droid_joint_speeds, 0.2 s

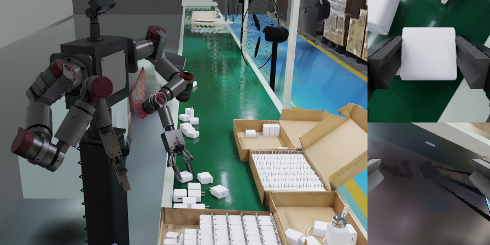R joints 135 -27 -87 -122 84 131 11, 312 -473 157, 28 -1 -96, 63 -75 20, 82. L joints 22 103 9 -72 -33 66 -81, 382 -76 20, 46 -34 -82, -59 -81 0, 48. Camera 941 -1613 857, -32 88 -34, 94 35 0

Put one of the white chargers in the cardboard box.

[0.00, 0.00, 0.00, 0.00, 0.00, 0.00, 0.00, 0.00, -0.12, -0.03, -0.09, -0.16, -0.11, 0.15, 0.02, 0.94]
